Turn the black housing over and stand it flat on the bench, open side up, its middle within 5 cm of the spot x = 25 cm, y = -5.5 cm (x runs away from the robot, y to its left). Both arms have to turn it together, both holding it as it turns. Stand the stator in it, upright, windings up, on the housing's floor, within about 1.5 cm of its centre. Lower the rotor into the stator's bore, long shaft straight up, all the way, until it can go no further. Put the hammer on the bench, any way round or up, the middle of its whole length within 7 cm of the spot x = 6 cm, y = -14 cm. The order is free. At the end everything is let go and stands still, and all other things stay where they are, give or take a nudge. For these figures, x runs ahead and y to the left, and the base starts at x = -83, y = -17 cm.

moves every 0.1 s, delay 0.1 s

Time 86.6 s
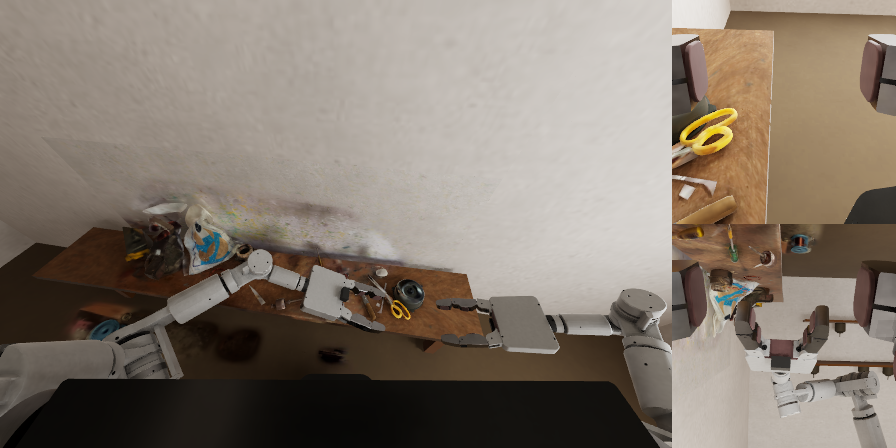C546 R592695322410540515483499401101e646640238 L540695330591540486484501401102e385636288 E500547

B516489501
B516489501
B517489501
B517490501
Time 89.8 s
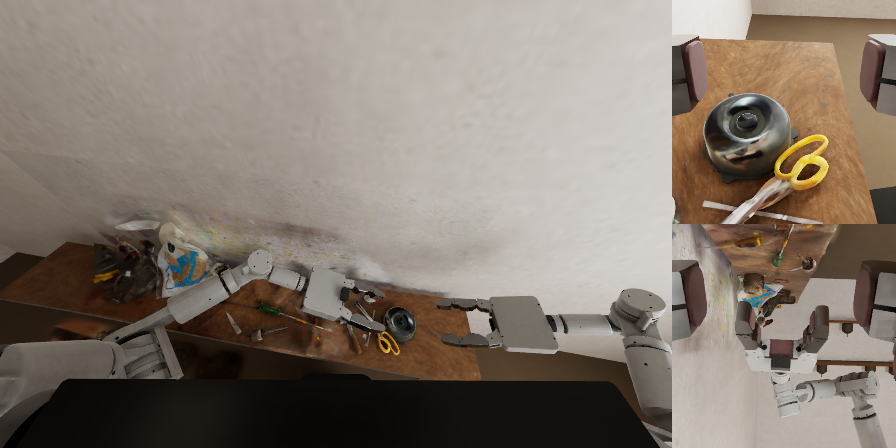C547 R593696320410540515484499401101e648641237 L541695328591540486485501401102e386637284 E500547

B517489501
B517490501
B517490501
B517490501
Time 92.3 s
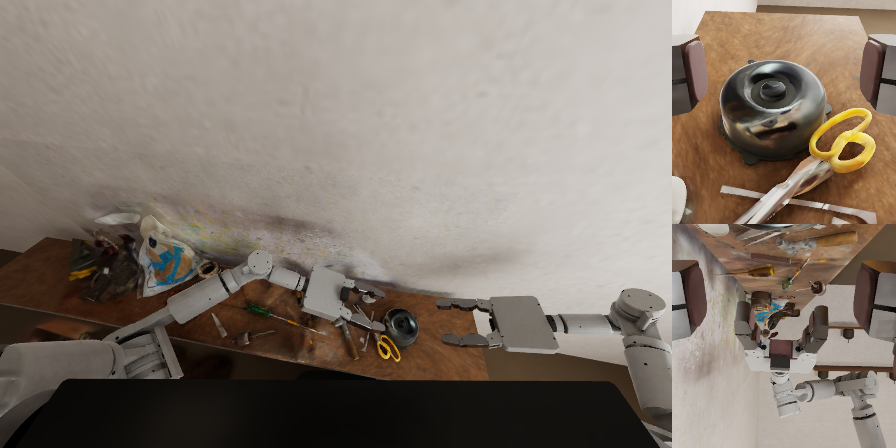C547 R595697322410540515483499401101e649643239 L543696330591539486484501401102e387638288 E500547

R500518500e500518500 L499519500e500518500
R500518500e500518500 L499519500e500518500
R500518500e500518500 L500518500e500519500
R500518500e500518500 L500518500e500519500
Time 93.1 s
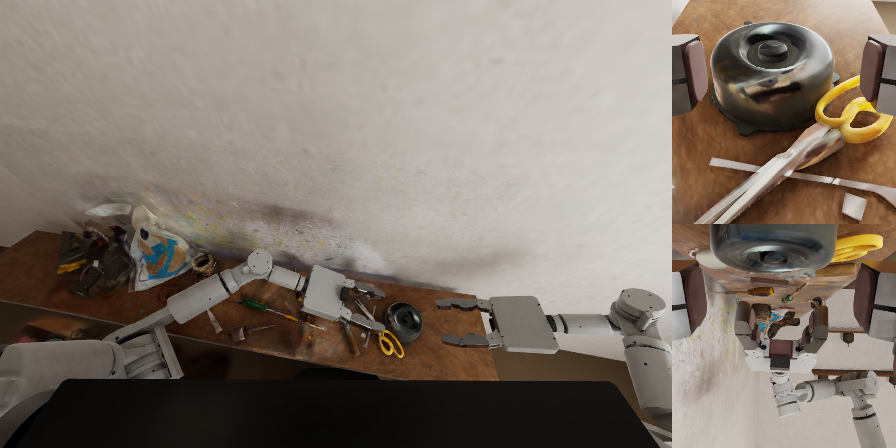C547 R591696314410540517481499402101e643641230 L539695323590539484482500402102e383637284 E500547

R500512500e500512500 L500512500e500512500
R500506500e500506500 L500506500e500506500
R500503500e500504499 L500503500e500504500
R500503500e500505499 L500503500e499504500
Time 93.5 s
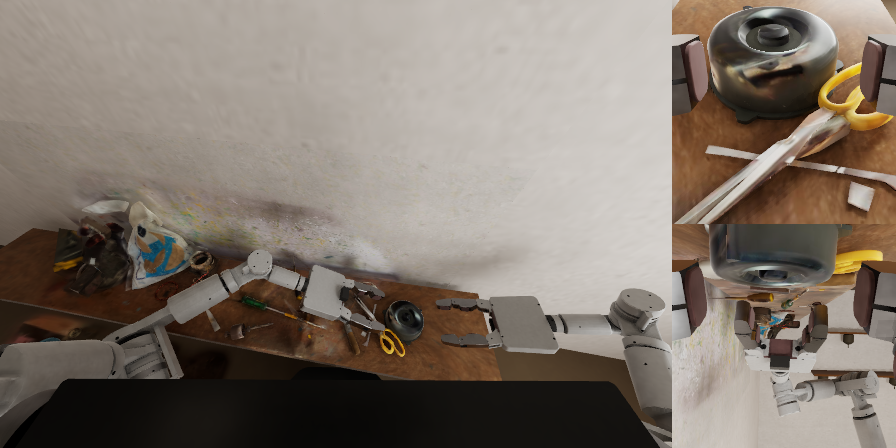C547 R592695318410540515483499401101e646641234 L540695326591540485484500401102e385636285 E500547

R500503500e501505499 L500503500e499505501
R500503500e501506498 L500504500e498506501
R500504500e500505499 L500504500e499505500
R500503500e500504500 L500503500e500504500
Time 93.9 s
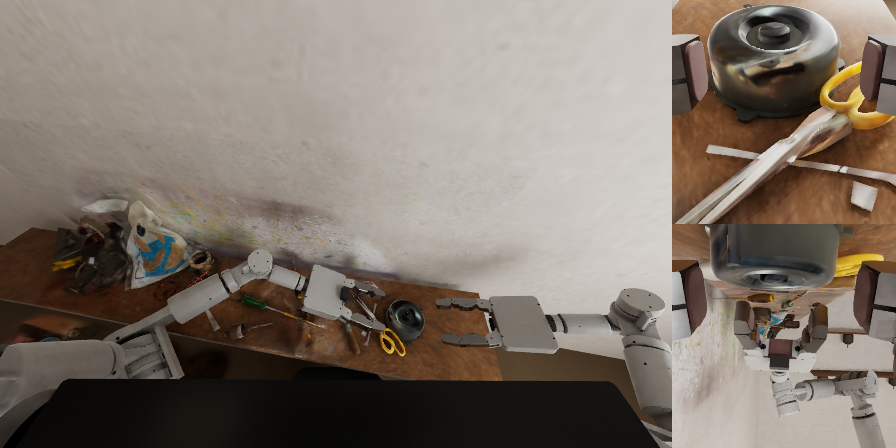C547 R592695318410540515483500401101e646641235 L540695327591539485484501401102e385636285 E500547

R500503500e500505499 L500503500e499504500
R500502500e501505499 L500503500e499505501
R500502500e501506498 L500503500e498506501
R500504500e500505499 L500504500e499505500
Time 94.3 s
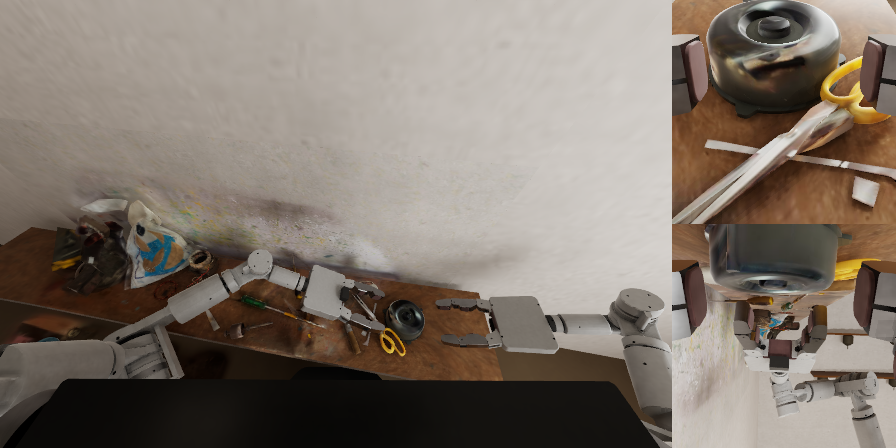C547 R592696318410540515483500401101e646641235 L540695327591539485484501401102e385636285 E500547

R500503500e500504500 L500503500e500504500
R500503500e501505499 L500503500e499505500
R500503500e501505499 L500503500e499505501
R500503500e500503500 L500502500e499503500
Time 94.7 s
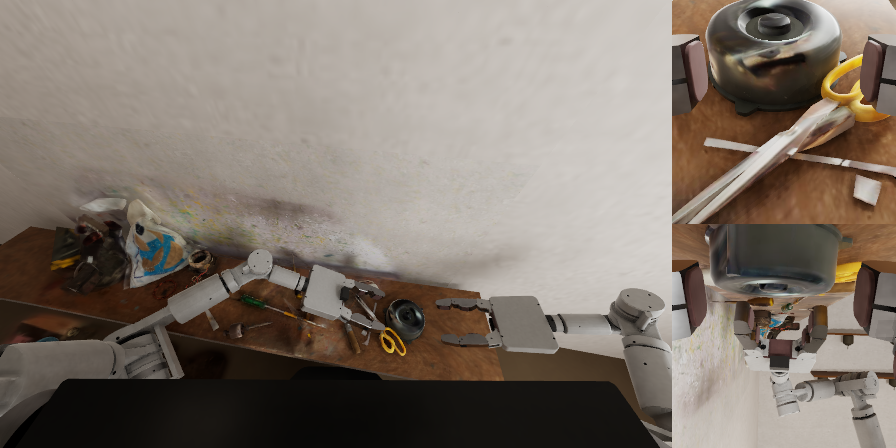C547 R589697318410540516482500402101e642642234 L537696326591540485483501401102e381638286 E500547

Re500501500 Le500501500
Re500501500 Le500501500
Re500501500 Le500501500
Re500501500 Le500501500
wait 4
R501501501 L502504500500500500460
R502502502 L504507501500500500460
R503503503 L506510501500500500491
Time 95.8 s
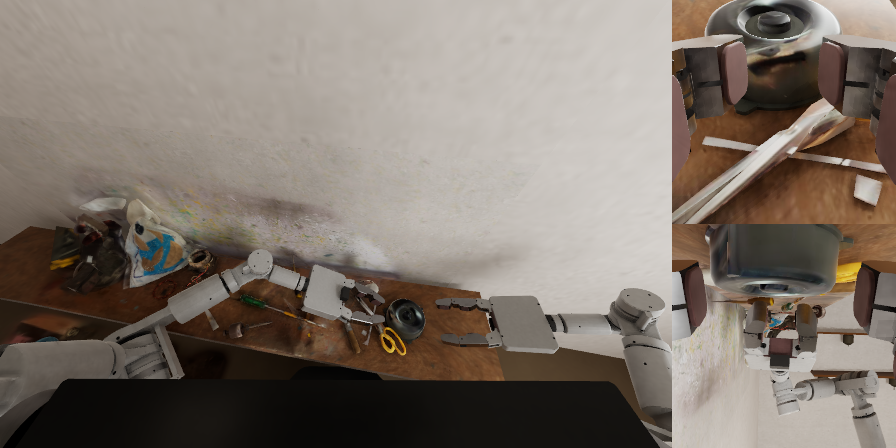C547 R589697318410540516482499402101e642642234 L537697326591540485483500401060e382638286 E500547

R503504504 L508511502501500499483
R503504504 L509512502
R504504504 L509512502500500500506
R504505504 L511509503
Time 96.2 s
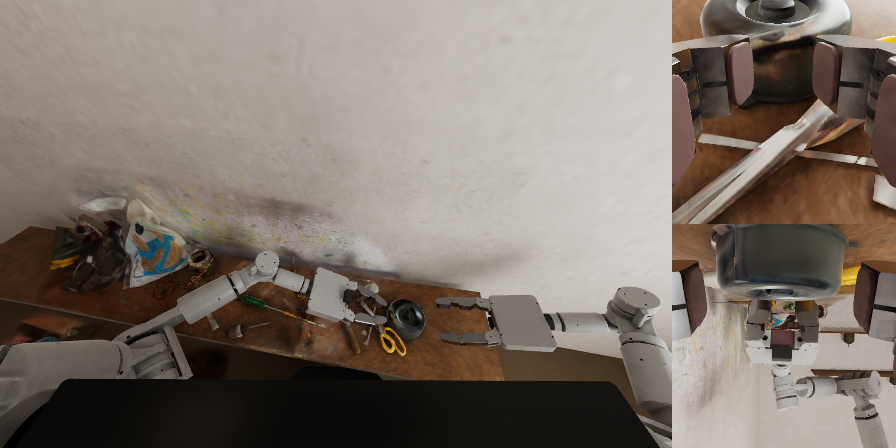C547 R590698319409539516482499402101e643642236 L540702326591539485483501402048e387638286 E500547

R504505505 L513507503
R504504505 L515504504
R504504504 L516502504500500500506
R504504504 L516500504
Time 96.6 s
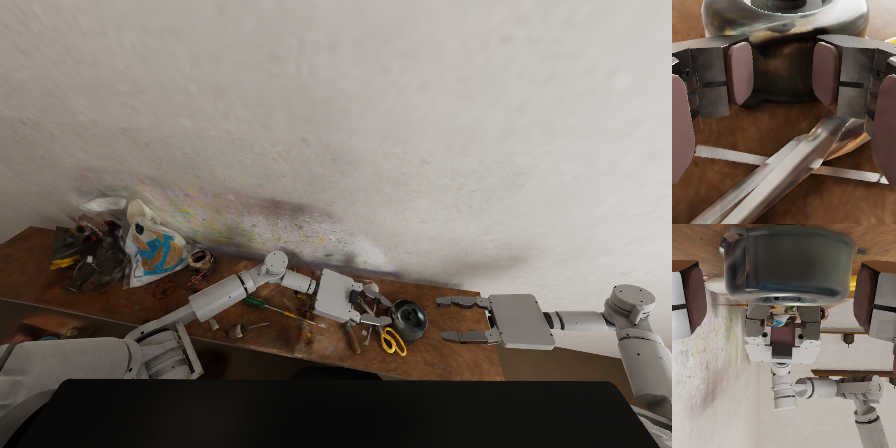C547 R591700321409539516482499402101e644641239 L546705327591539484483501402047e393638287 E500547

R504504505 L517500504
R504504505 L517500504500500500506
R504504504 L517500505
R504504504 L515500504
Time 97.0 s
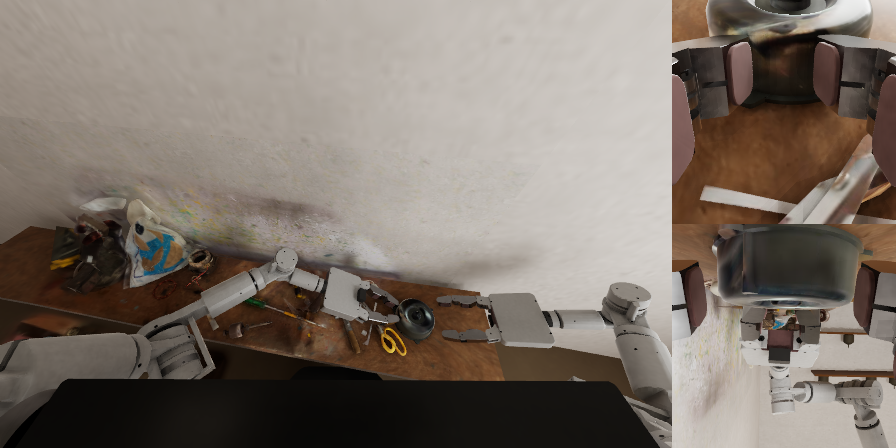C547 R593701322409539516483499402101e645640242 L553705329591539484483500401046e400636290 E500547

R504504505 L513500504
R504504504 L505500503500500500540
R503504504 L499499502500500500540
R502503503 L496499501500500500533
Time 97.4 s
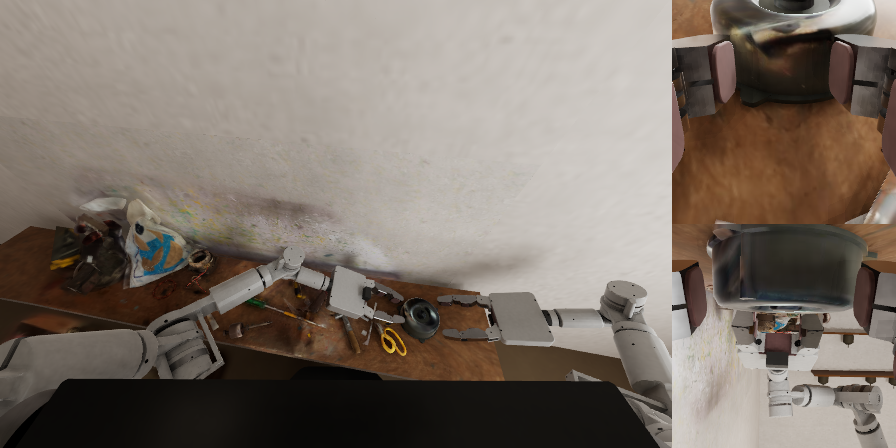C547 R594703323409539515483499401101e646640244 L557704330591539484483501401078e404634291 E500547

R501501502 L496499501500500500516
L497500501e495497505
L498501500e495497506
L498502500
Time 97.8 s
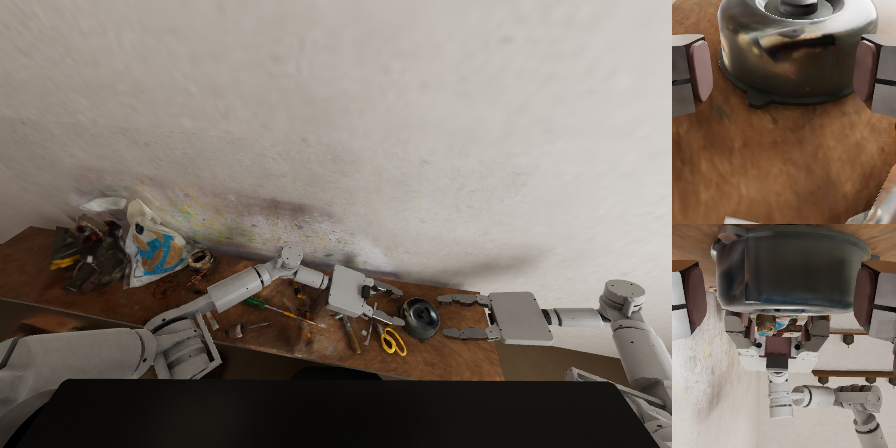C547 R595703324409539515483499401101e646639245 L556703331591539485483501401099e403634292 E500547

hold
hold
hold
hold
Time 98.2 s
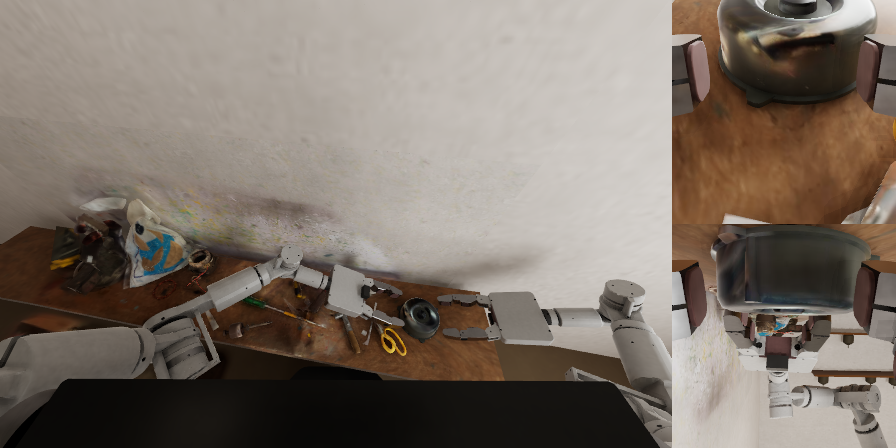C547 R595703324409539515483499401101e646639245 L556703331591539485483501401102e402634293 E500547

hold
hold
hold
hold
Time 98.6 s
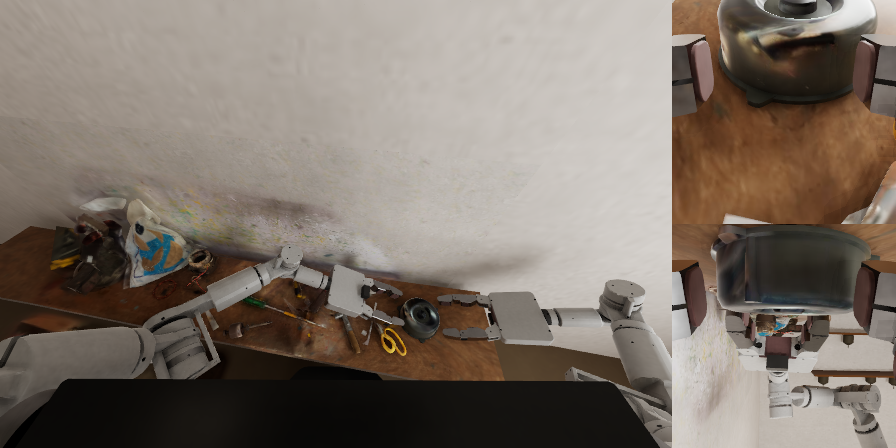C547 R595703324409539515483499401101e646639245 L556703331591539485483501401101e402634293 E500547

hold
hold
hold
hold
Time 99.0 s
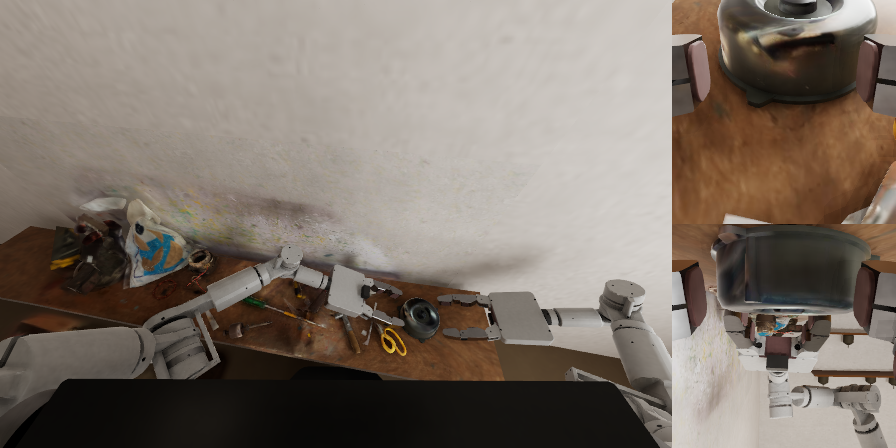C547 R595703324409539515483499401101e646639245 L556703331591539485483501401101e402634293 E500547

hold
hold
hold
hold
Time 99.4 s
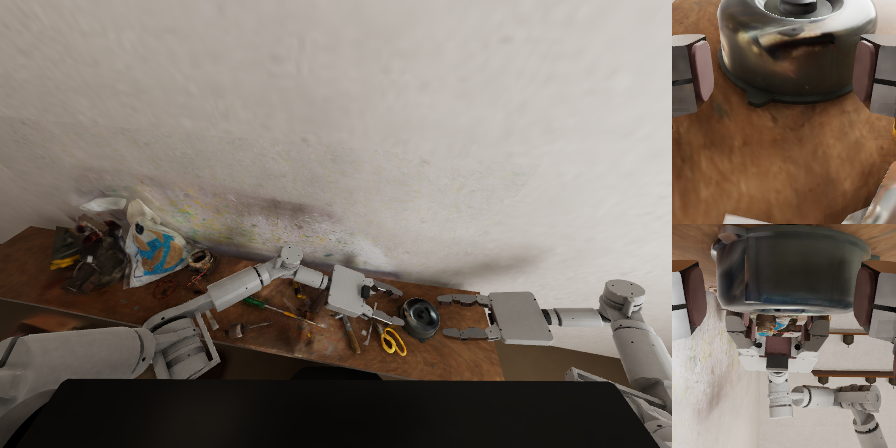C547 R595703324409539515483499401101e646639245 L556703331591539485483501401101e402634293 E500547

hold
hold
hold
hold
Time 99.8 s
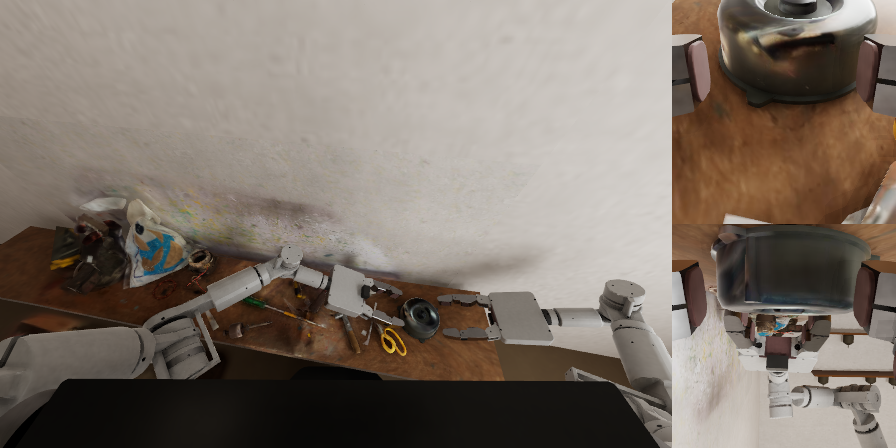C547 R595703324409539515483499401101e646639245 L556703331591539485483501401101e402634293 E500547

hold
hold
hold
hold
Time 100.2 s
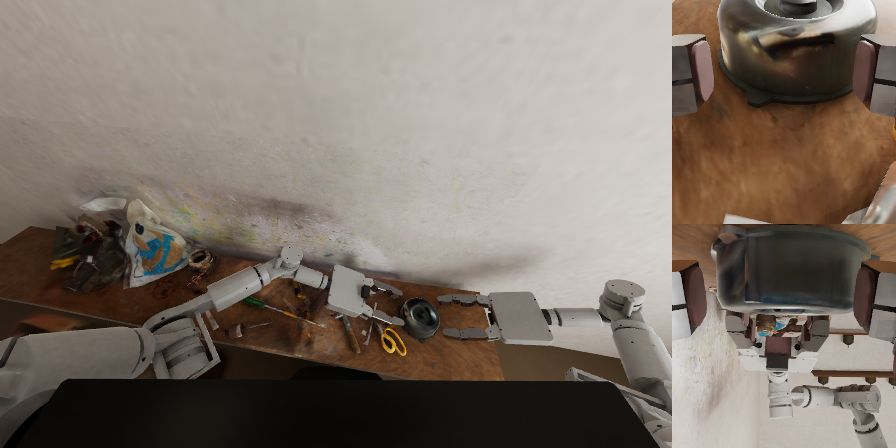C547 R595703324409539515483499401101e646639245 L556703331591539485483501401101e402634293 E500547

hold
hold
L500500500500500500505
hold
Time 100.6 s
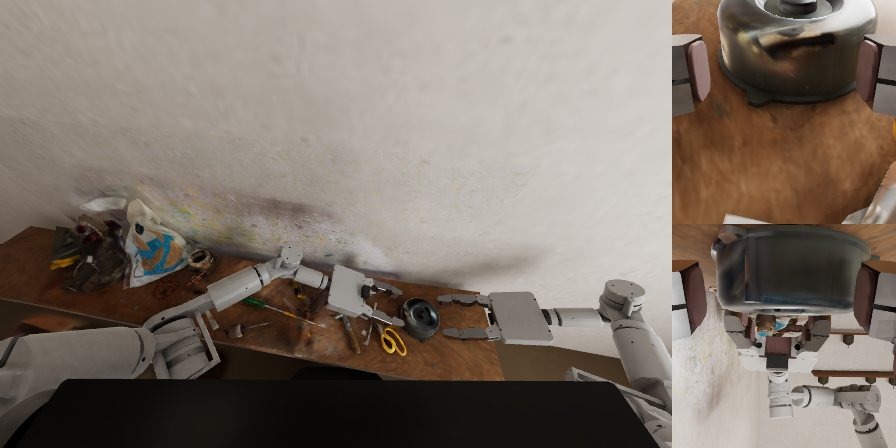C547 R595703324409539515483499401101e646639245 L556703331591539485483501401102e402634293 E500547

hold
hold
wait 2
R497504497 L503504495
R494507494 L505507491
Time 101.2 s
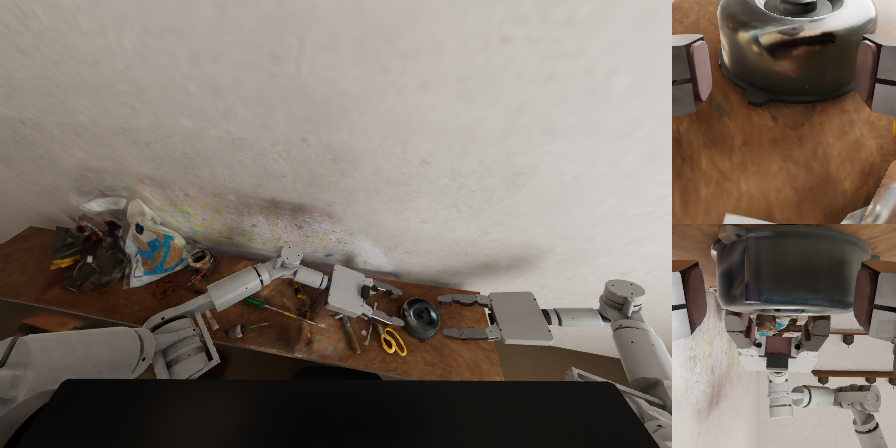C547 R595703324409539516483499402101e646639245 L556703331591539485483501401102e402634293 E500547

R489508496 L509507492
R486508499 L513508494
R488506501 L512505497
R492504500 L509503498
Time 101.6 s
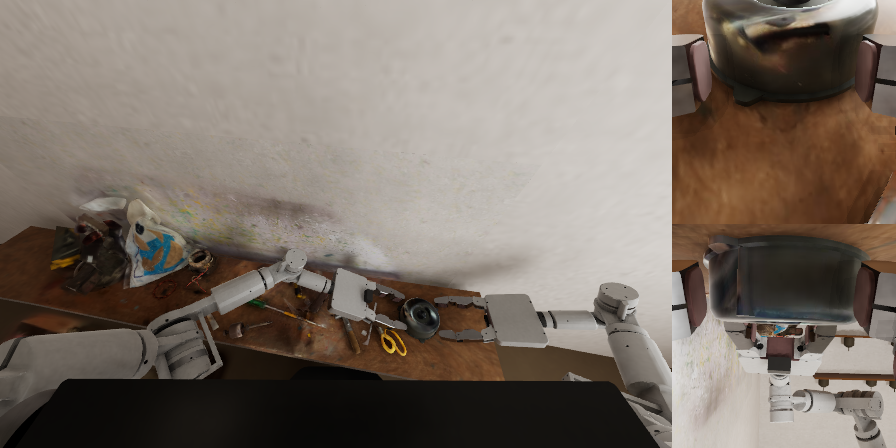C547 R592706323410540516482500402101e644641243 L559707329591539485483501401102e405634292 E500547

R495502501 L505501499
R496501500 L503501499
R498500500 L502501500
Le500498504
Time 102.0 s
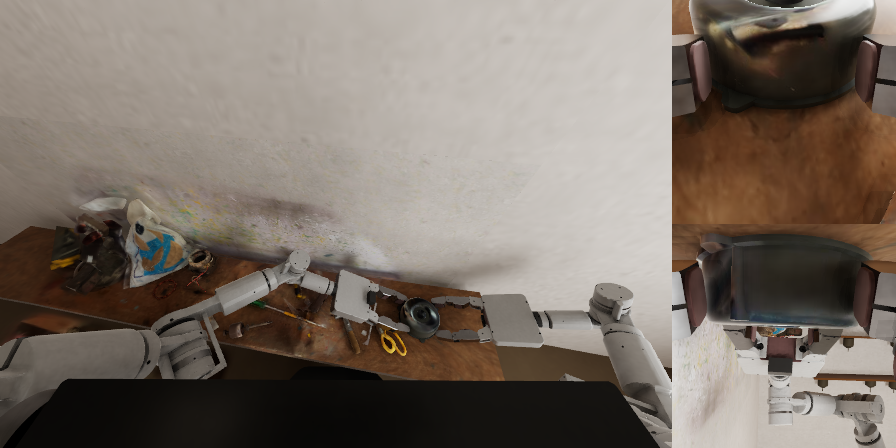C547 R590706324410540516483500402101e643641243 L561708328591539485483501401102e407634292 E500547

R500501500500499500490 L500500499500500499492
R500501500500499500490 L500500499500500500492
R500501500500500500509 L500500500500500500510
hold
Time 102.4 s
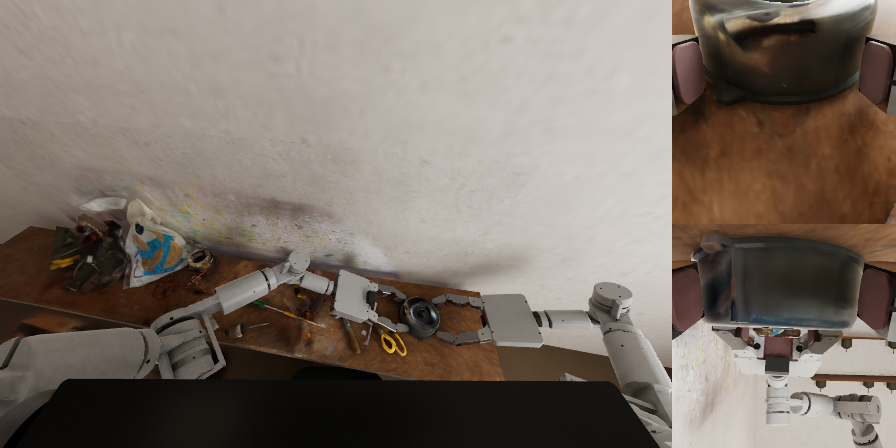C547 R590707323410540515483500401091e643641243 L561708328591539485483501401090e407633292 E500547

R500500500500500500491 L500501500500500500496
R500500500500500500490 L501500500500500500494
R500500500499500500512 L501500500500500500513
hold
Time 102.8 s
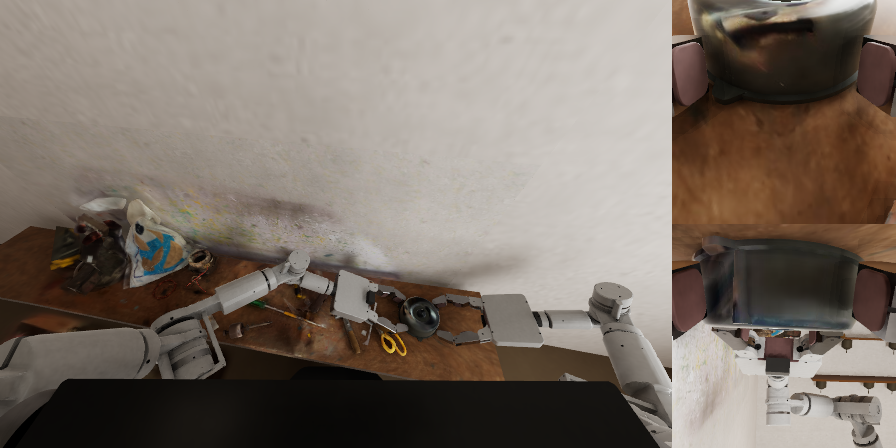C547 R590707324410540515483500401082e643641243 L560708328591539485483501401083e407633292 E500547

R500499500 L500499500500500500505
R500498500 L500497500
R500492500 L500491500
R499486500 L500486499
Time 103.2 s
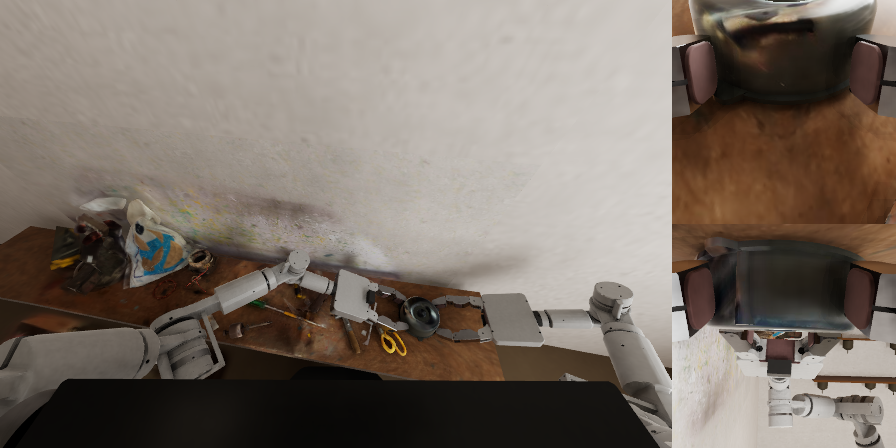C547 R590706324410541515483500401082e643641243 L560707329591539485483501401083e406633292 E500547

R500484500 L499484499
R500483500 L499483500
R500486500 L500487500
R500490499 L500490499
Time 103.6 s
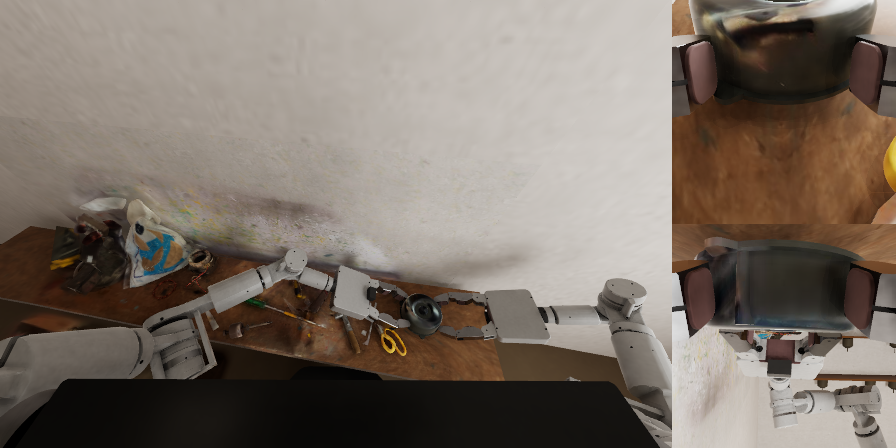C547 R590699324410541515483500401082e643641241 L560700329591539485484501401083e402633293 E500547

R500496500 L500495499
Le503503497
Le504503496
hold
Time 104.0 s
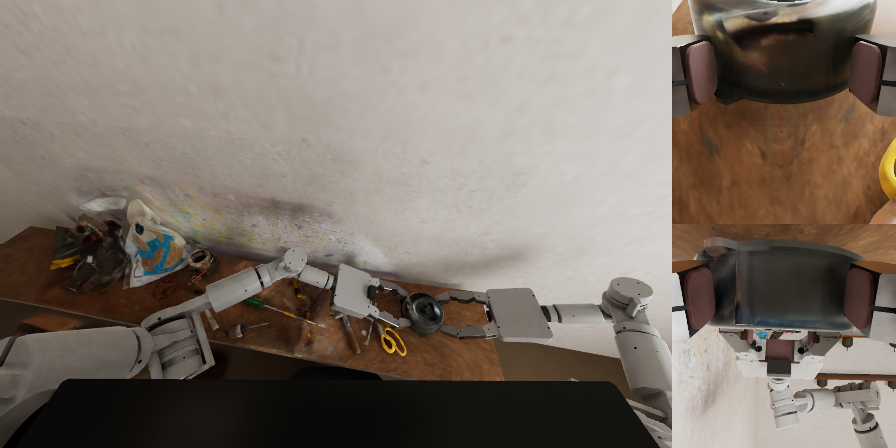C547 R590697324410541515483500401082e643641241 L560698329590540485483502401083e401633293 E500547

hold
hold
R494494500496500501500 L495494501496500500500
R488489501493500502500 L489489502492500499500
R483483503489500503500 L483484504488499499500
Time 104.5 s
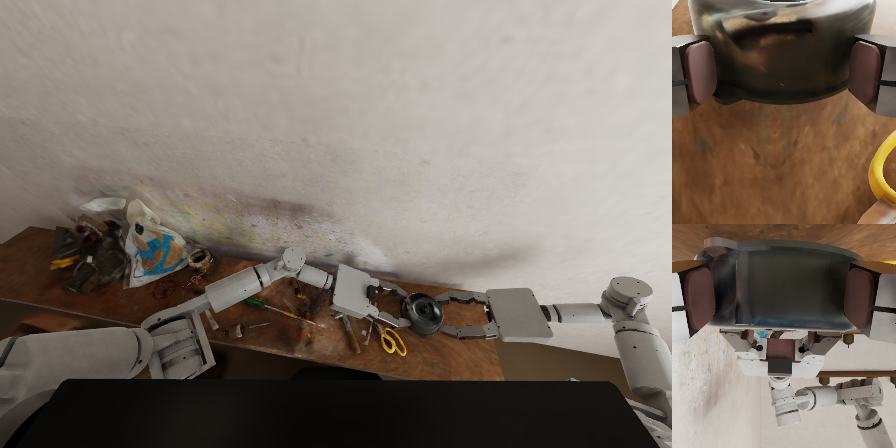C547 R589697323410540514483496402082e643641241 L560698328591539484483498401083e401634293 E500547

R479479504486500504500 L480479504485499499500
R477477505486500504500 L477477505484499499500
R475477504485500504500 L476477505484498499500
R474477505484500505500 L475478506483498499500
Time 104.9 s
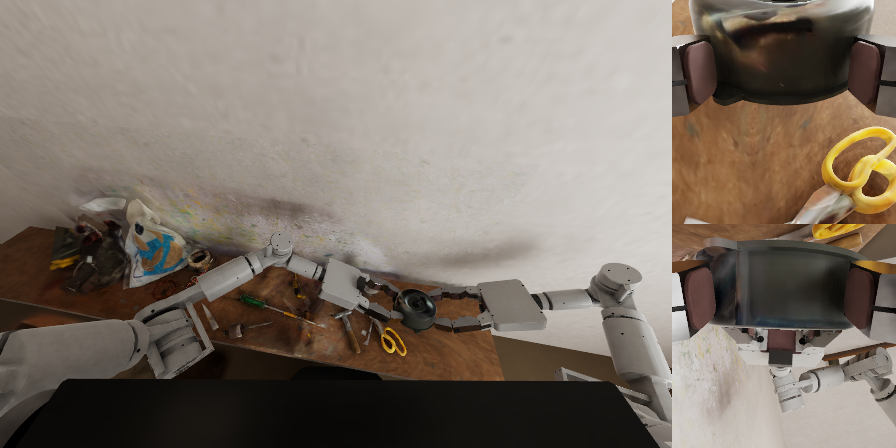C547 R580687325407537506483473405082e641641248 L550688329591533476484475404083e396630297 E500547

R473477506483500505500 L474478506482498499500
R472478506482500505500 L473478507481497498500
R470479506481501506500 L471480508480497498500
R469480507481501506500 L470481508479496499500
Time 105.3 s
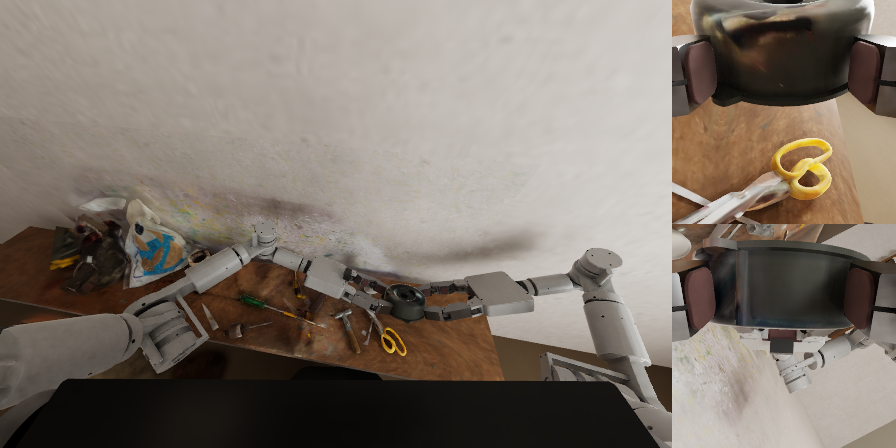C547 R568678327404529498486448416082e638641256 L539679331593524472487449415083e391628299 E500547

R469481507480501506500 L470481509478495499500e487502496
R469482507480502506500 L470484508478496499500e487504494
R469483507480502505500 L470485508479495499500
R468485507480502505500 L470486508479494499500
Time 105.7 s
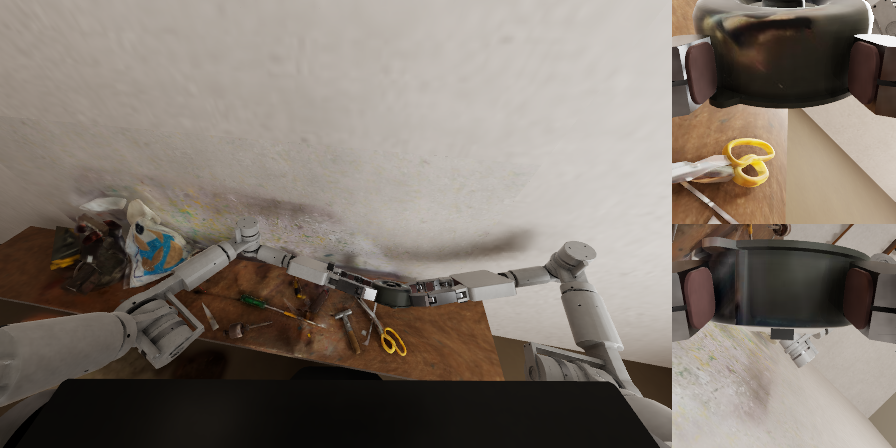C547 R557671330402520494489426433082e633641261 L528671334595515471490428432083e387628299 E500547

R468487508480503505500 L469488507479495499500
R469489508480504505500 L469491508479494500500
R469489507480504505500 L469492509479494500500
R469491507480504505500 L469493507479494501500
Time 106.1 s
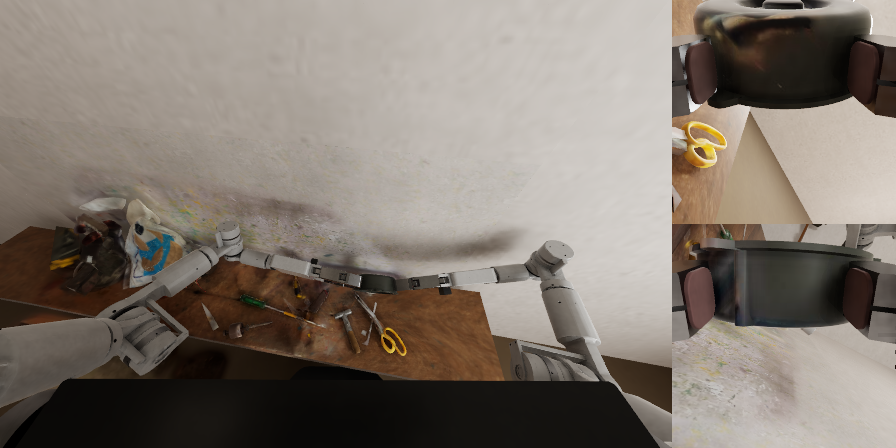C547 R543664335401510495493407463082e626643263 L514664338597505477495408461083e375630294 E500547

R468493508480504504500 L469494509479493501500e472508477
R468495508479505504500 L469496508480493501500e472508475
R468495508480506503500 L469497509479492502500
R468497507480506503500 L469498508480492503500
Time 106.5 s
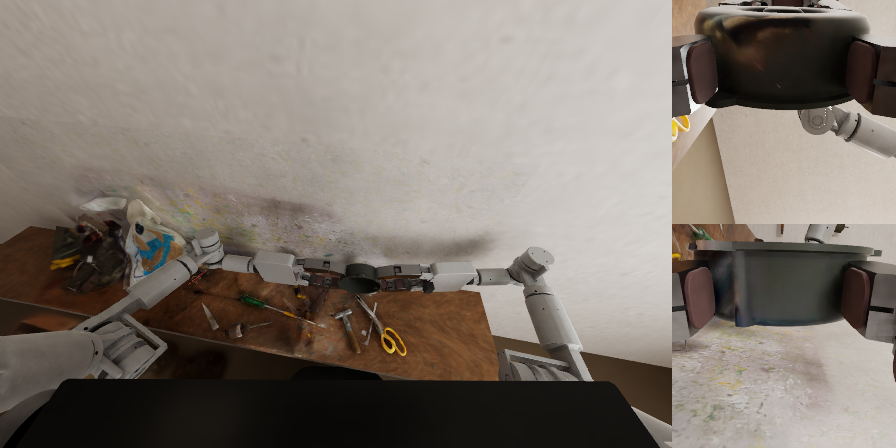C547 R530661339400503501497400494082e619646260 L501661342599501487500400492083e364632286 E500547

R469499507480506503500 L468500508480493503500
R469501507479506502500 L468502509479493504500
R468501508479506501500 L469503510480493505500
R468503508479506501500 L468504509480493505500e469489482
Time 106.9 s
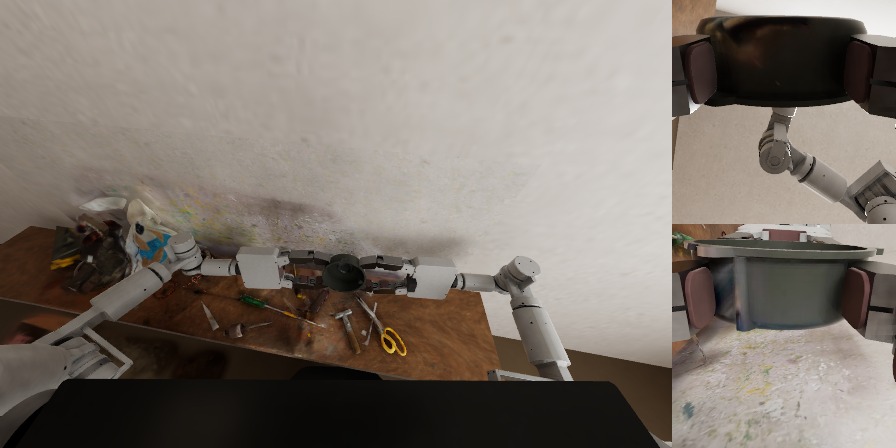C547 R517660344401500511502403526082e611650252 L489660347600504498504403524083e349629278 E500547

R468504508480506500500 L468506510480492506500e470487483
R469505508480506499500 L468508510480493507500
R469506509479506499500 L468507509480494507500
R469507509480506499500 L469509511481494508500
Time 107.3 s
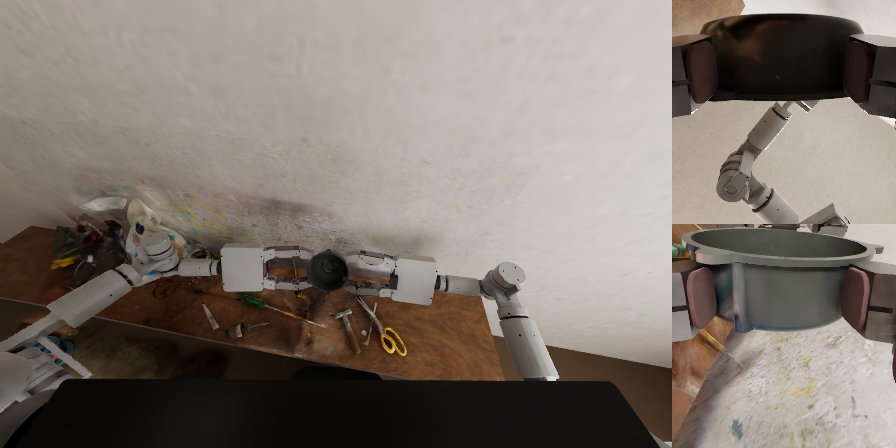C547 R504663348402506520506417555082e602651246 L475663351599514507508416553082e336622273 E500547

R469508509480506498500 L469510511481494509500
R470509509480506497500 L470510512482494509500
R471509509481505497500 L471511512483495509500e485473509
R472510510482504497500e498499508 L471513513483496510500
